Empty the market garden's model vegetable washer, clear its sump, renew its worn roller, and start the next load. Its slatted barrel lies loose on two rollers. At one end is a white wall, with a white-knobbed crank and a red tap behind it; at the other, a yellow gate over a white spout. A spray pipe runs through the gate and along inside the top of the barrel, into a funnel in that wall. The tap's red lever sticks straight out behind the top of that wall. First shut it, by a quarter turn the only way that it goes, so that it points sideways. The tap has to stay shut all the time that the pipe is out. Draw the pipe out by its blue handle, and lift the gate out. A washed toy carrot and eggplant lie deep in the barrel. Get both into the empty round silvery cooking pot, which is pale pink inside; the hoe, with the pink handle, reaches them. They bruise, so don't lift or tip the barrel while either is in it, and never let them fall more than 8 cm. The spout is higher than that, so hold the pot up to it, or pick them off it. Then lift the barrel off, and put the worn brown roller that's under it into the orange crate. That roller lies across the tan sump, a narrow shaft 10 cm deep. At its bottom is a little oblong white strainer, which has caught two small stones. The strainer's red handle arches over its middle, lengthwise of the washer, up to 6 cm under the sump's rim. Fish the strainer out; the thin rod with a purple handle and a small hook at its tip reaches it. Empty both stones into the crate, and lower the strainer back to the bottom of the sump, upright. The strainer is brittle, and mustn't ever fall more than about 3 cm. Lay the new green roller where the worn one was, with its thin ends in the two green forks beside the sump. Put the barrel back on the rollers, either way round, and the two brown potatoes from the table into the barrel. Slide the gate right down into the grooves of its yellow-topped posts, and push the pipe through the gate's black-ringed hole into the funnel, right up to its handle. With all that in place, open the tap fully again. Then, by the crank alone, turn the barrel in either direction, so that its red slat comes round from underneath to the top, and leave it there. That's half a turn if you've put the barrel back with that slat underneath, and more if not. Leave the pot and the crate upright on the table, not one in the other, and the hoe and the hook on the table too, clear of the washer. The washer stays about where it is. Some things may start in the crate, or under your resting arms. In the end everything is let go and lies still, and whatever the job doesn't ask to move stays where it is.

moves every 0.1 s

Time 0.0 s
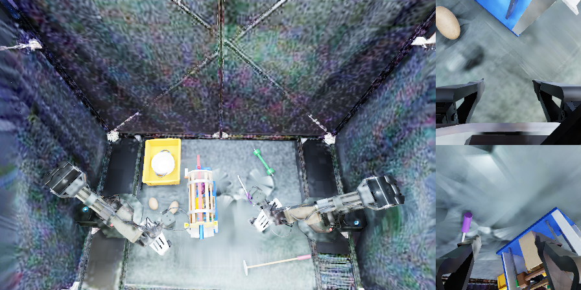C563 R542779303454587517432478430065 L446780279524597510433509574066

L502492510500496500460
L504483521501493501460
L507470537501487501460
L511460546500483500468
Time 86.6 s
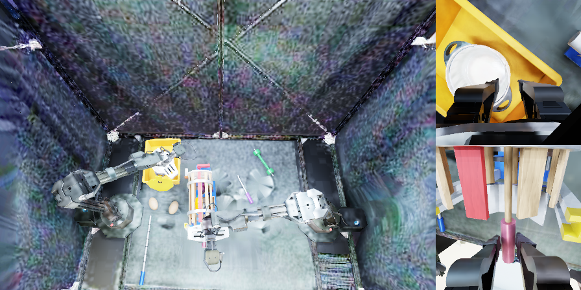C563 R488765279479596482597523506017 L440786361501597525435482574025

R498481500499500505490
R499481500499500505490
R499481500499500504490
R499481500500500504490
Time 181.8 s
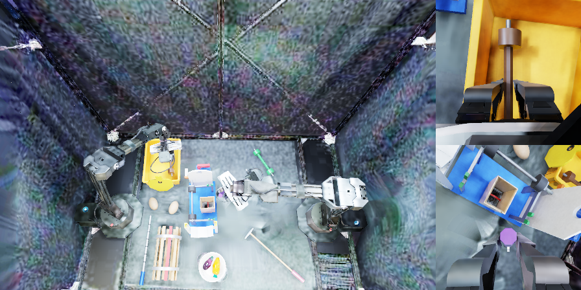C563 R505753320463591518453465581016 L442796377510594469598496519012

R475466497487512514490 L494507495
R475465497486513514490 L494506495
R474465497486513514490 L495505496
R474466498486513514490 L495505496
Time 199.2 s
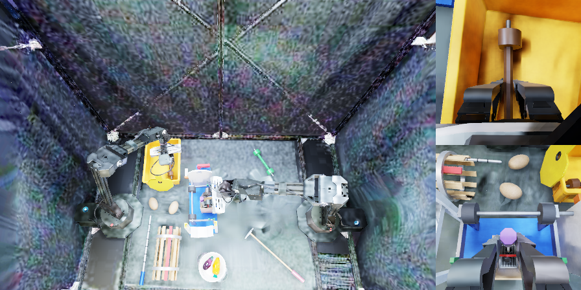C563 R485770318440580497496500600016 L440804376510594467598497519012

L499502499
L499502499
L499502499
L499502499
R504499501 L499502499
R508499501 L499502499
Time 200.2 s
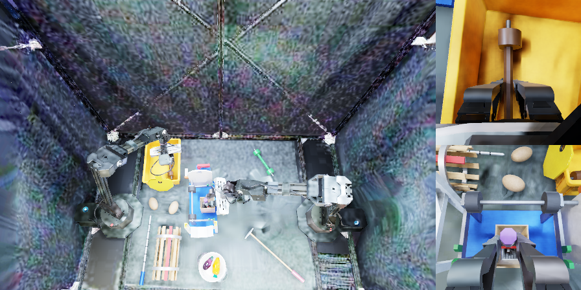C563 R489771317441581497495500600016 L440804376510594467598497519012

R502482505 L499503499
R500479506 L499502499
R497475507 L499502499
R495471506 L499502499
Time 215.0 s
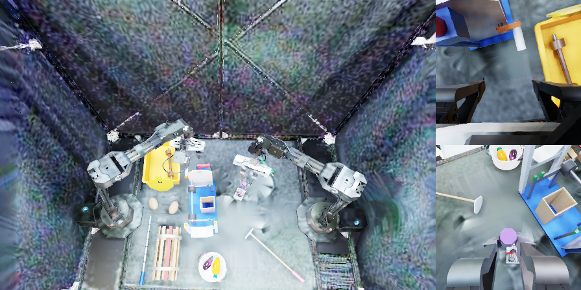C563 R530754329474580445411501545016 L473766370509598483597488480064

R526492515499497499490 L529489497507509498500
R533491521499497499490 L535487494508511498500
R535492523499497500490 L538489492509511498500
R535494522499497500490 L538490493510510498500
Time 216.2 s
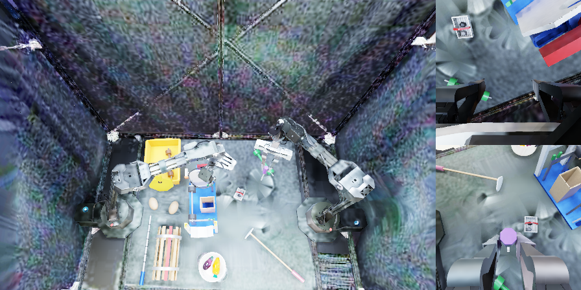C563 R552748344476579444409501541016 L510757359516597516584495447064

R500502499 L534509482512503497500
L535511479512502497500
L531517478511500497500
R500502499 L526522477510498497500
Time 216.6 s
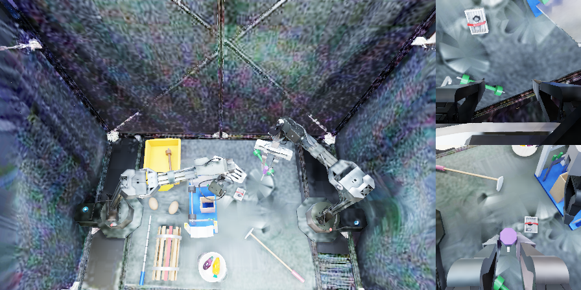C563 R553748344476579444408501540016 L521761351520594528584499446064

L523525476509498497500
L514520485506499499500
L510524486504498499500
R500502499 L509530486504496498500
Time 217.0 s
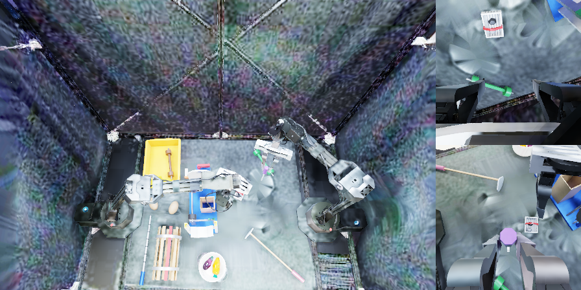C563 R553748344476579444408501540016 L527767344522591535586499449064

L511536482505496497500
L508526485504499498500
L506525487503500499500
L503526494502499499500
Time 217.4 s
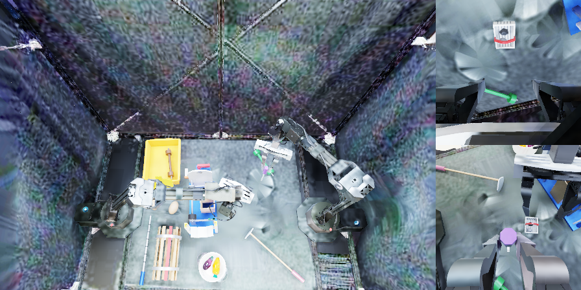C563 R553748344477579444408501540016 L530776338524589538587497451064

L502528496502498499500
L502524495
L502520494502500499500
L501517496
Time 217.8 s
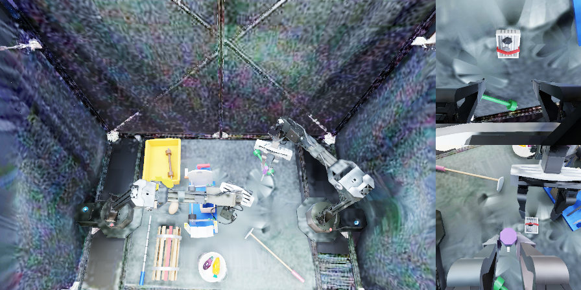C563 R553748344477579443408501540016 L530783336525588540588496453064

L500514500
L500512501
L499511501
L499512501
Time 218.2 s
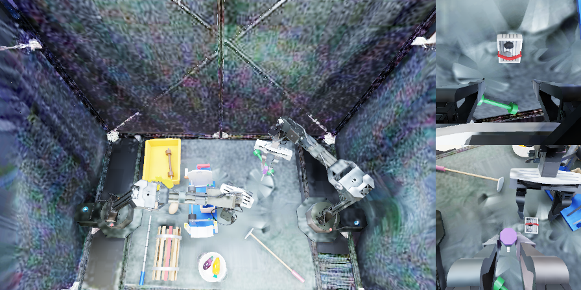C563 R553748344477579443408501540016 L531786336526588540588496453064

L499511501
L499511501
L499510502
L499507501
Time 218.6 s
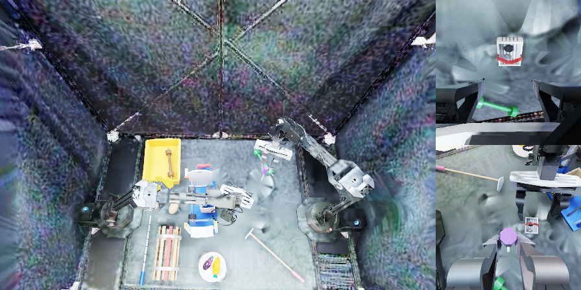C563 R553748344477579443408501540016 L531788336526588540588496453064

L499505501
L499505501
L499504501
L499504501
L499504501
L500503501
L500503501
L499504501
L500503501
L500504501
L499504501
L499504501
L499503501
L499503502
L499504501
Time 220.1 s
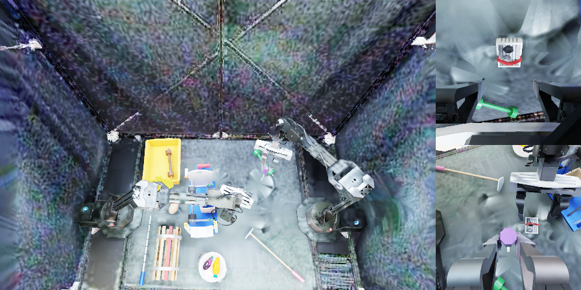C563 R553748344477579443408502540016 L530788336525588540588496453064

L500502501
L500502500
hold
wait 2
L500509501
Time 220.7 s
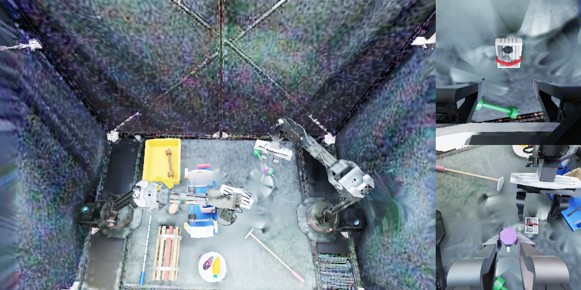C563 R553748344477579443408502540016 L530789336525588540588496453064

L500518502
L500526502
L500526503
L499519503
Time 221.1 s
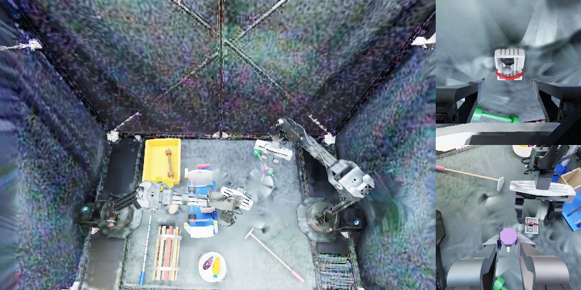C563 R553748344477579443408502540016 L531797336525588540588497452064

L499515502
L499514502
L499513503
L499511503
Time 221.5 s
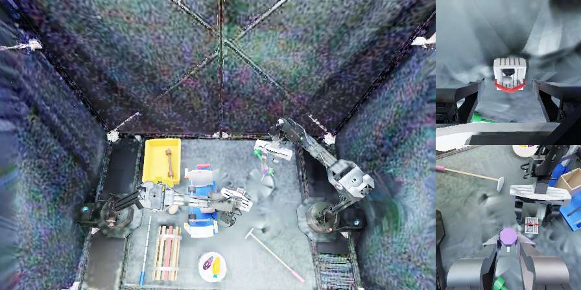C563 R553748344477579443408502540016 L531801336526588540588497452064

L499508503
L499507503
L499507503
L499507503
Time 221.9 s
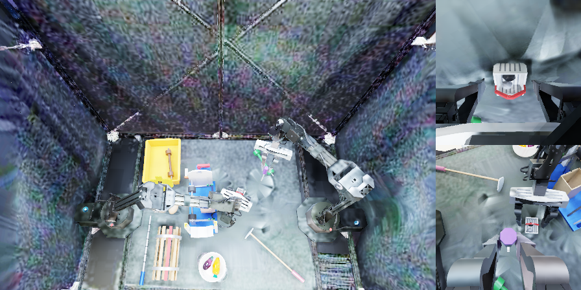C563 R553748344477579443408502540016 L531804336526588540588496452064

L500506503
L499507503
L499504503
L499502503
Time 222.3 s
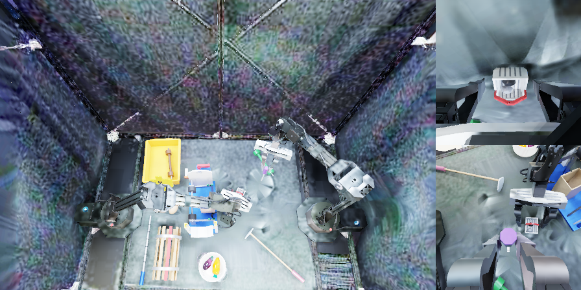C563 R553748344477579443408502540016 L531805336526588540588497452064

L499501503
L499500503
L499501503
L499501503
L499501503
L499500502
L499501503
L499501503
L499500503
L499501503
L499501503
L499501503
L499500503
L499500503
L499501503
L499501503
L499501503
L499501503
L499500503
L499500503
L499501502
L499500502
L499501503
L498501504500500501494
L498501505500500501494
L499500505500500500489
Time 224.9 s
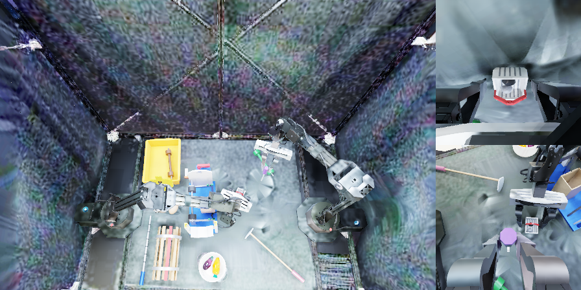C563 R553748344477579443408502540016 L531805336526588540588496452058

L499501505500500500489
L499500504500500500489
L498501504500500501489
L497501504500499501489
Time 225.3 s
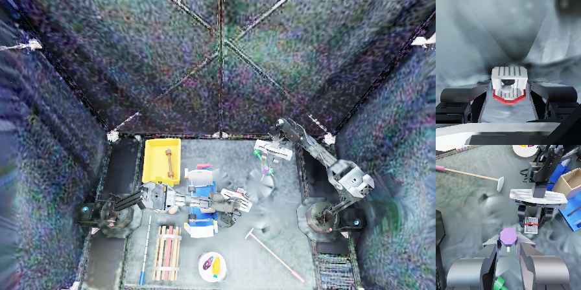C563 R553748344477579443408502540016 L531805336526588540587496452042

L498500504500500501489
L497501504500500501489
L498501504500500501494
L498500504500499501494
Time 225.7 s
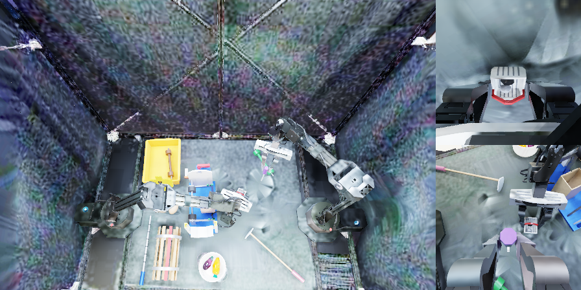C563 R553748344477579443408502540016 L531805336526588540587496452041

L497501503500500501494
L498489503500500501504
L498476503
L498465515499498500500
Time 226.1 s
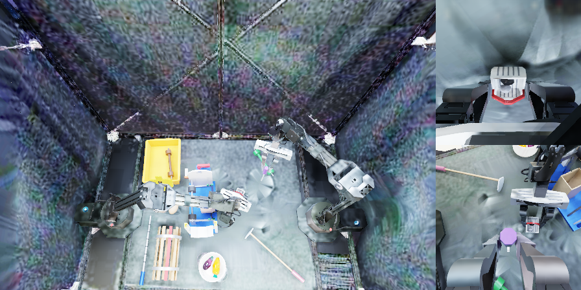C563 R553748344477579443408502540016 L529804337523589540588499452041

L502455525499496498500
L502456537499493497500
L499464543499491497500
L498470543499491497500
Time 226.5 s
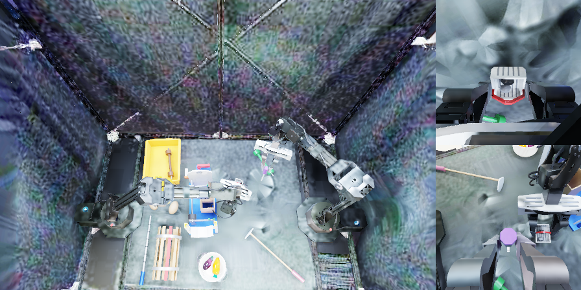C563 R553748344477579443408502540016 L528796348519589541591499459041

L499474532499494497500
L497476531499492497500
L493477532499490498500
L490477538499487498500
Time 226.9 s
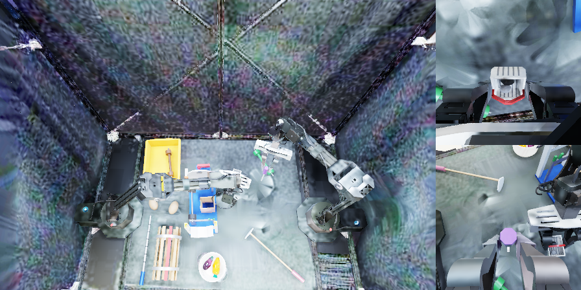C563 R553748344477579443408502540016 L525792359515590541595499469041

L492482530500490498500
L488483529500488498500
L485484528500485498500
L486485525500486498500
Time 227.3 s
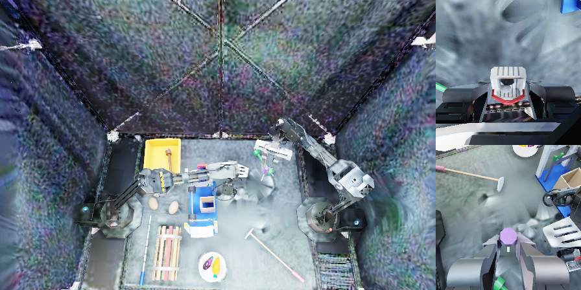C563 R553748344477579443408502540016 L519788369508590542599499484041

L481484529500484498500
L476483528500481498500
L483485520500486498500
L481482519500485497500
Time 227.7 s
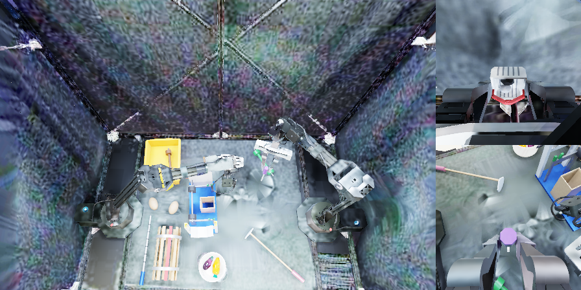C563 R553748344477579443408502540016 L511788377499591542600500504041

L478479518500482496500
L471476518500478497500
L467476519500477497500
L465478517500477498500
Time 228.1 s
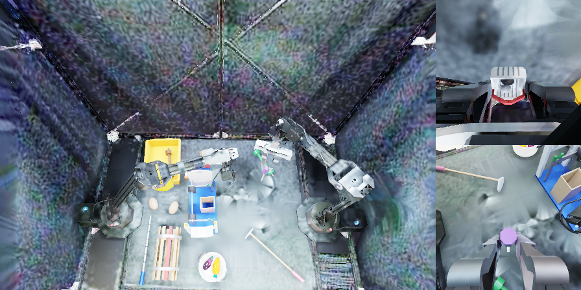C563 R553748344477579443408502540016 L501784382489591540596498529041

L464479513500477498500
L462480510501477499500
L462480508501477499500
L460480507501478499500
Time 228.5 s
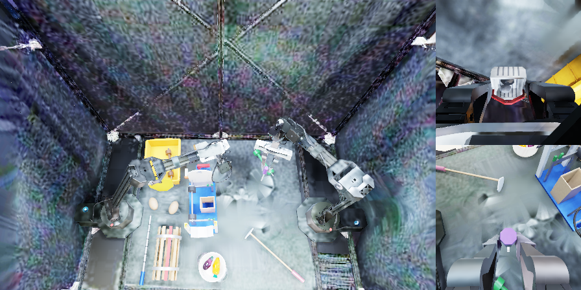C563 R553748344477579443408502540016 L488781385478591536583498555041

L459479506501478499500
L458479506501478498500
L457479505500478498500
L469483504500485498500
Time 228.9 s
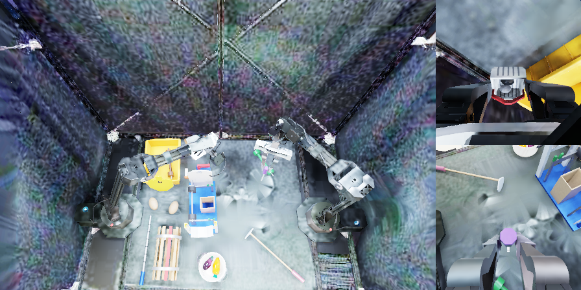C563 R553748344477579443408502540016 L474776387470591530567497575041

L469482503499486497500
L466482502499485496500
L468482502499486495500
L465483500500486496500
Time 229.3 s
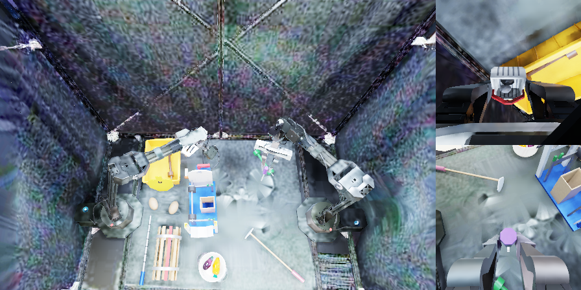C563 R553748344477579443408502540016 L463772388469592523553497585041

L462484496500486497500
L460483494501485498500
L459485491504487504500
L459487487507489509500
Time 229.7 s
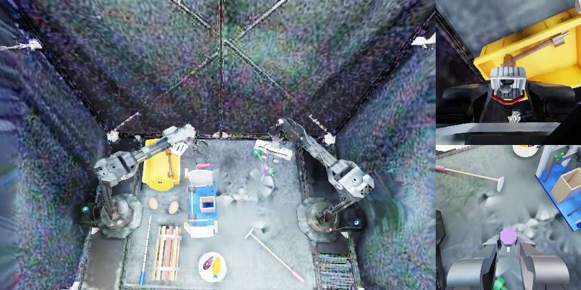C563 R553748344477579443408502540016 L449768385464591520538495593041

L471489488507494509500
L475490487509498511500
L475490486511500514500
L472497485507502510500
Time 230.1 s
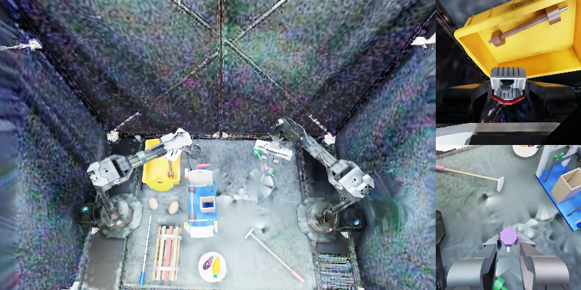C563 R553748344477579443408502540016 L439766380450583527535491593041

L469504486501504503500
L475511490494504493500
L482514494490502486500
L489513497489501481500
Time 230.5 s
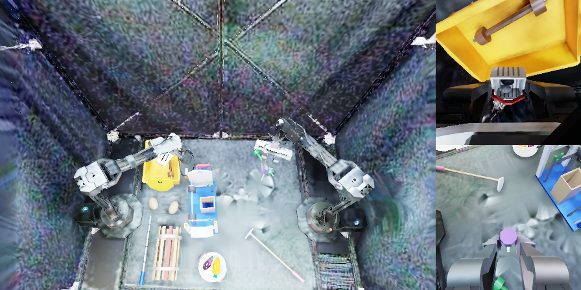C563 R553748344477579443408502540016 L431770377458588522538494592041

L494511497490500480500
L499510498491500479500
L501509498491500478500
L502508499491500478500
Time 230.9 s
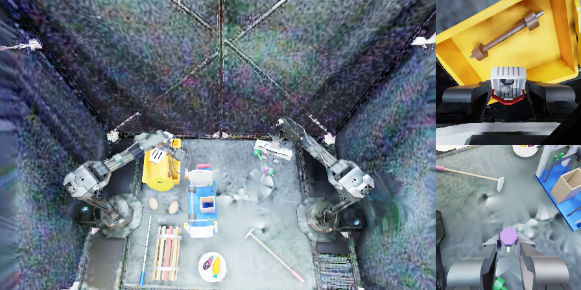C563 R553748344477579443408502540016 L430774376482598512537496593041

L502507499492499478500
L502508499492499478500
L503508499492499477500
L503507499491500477500
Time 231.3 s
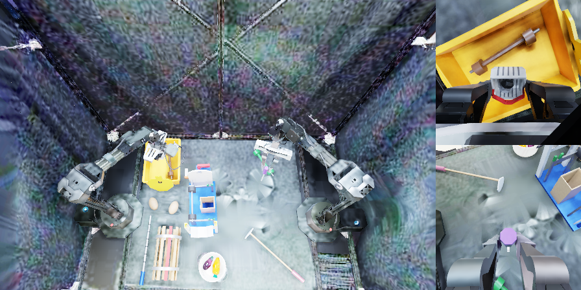C563 R553748344477579443408502540016 L430777376508600501537496593041

L503507500491499477500
L503506499491499478500
L503506499491498478500
L504505499491499478500
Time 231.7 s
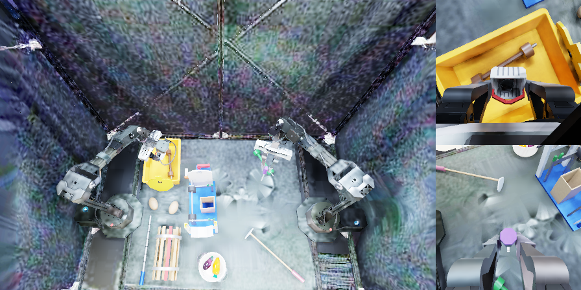C563 R553748344477579443408502540016 L431779376534594492536495593041

L504505499490499477500
L503505498490499477500
L503504499490498478500
L504503499489498478500
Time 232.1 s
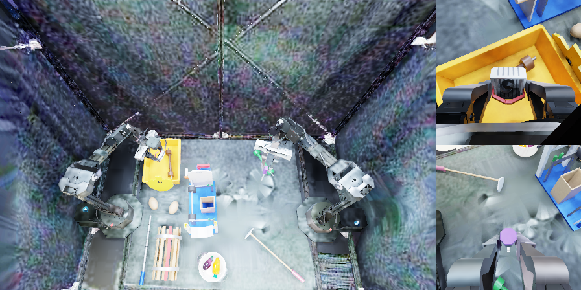C563 R553748344477579443408502540016 L432781375556581483535496594041

L504502498489499477500
L503501498489499477500
L503500499490499477500
L503499499490499477500
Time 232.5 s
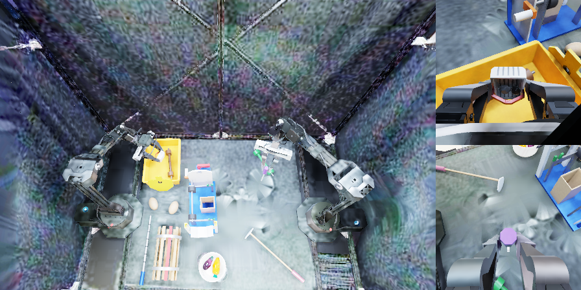C563 R553748344477579443408502540016 L433782375575561475534497594041

L503498498490499476500
L502496498489499476500
L501495500490499476500
L501494500490500477500
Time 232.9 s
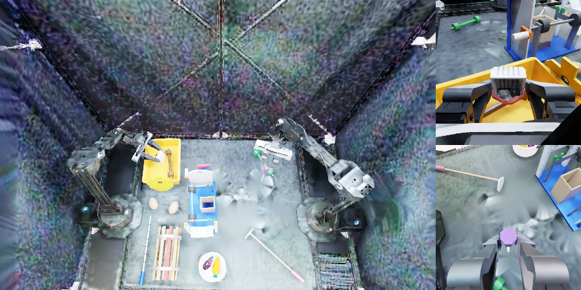C563 R553748344477579443408502540016 L434781374588536469533499594041

L501494500490500477500
L501492501490499476500
L501491502491499476500
L500491503492498476500
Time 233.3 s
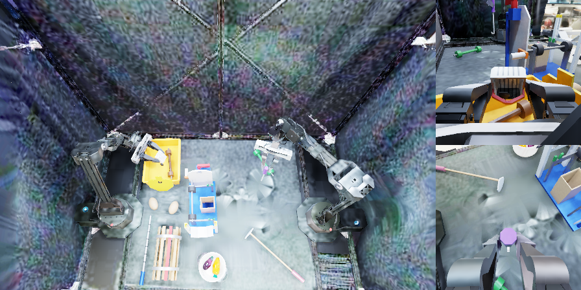C563 R553748344477579443408502540016 L435779373594508466534502594041

L500490504492499477500
L499491504493499479500
L498491504494499481500
L499494503497499488500
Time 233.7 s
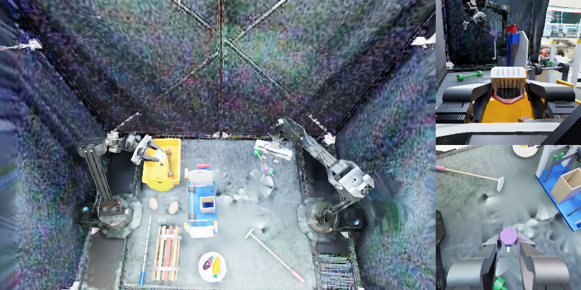C563 R553748344477579443408502540016 L435777373593484467534503594041

L499497502499499494500
L500498502500499497500
L500499502
hold
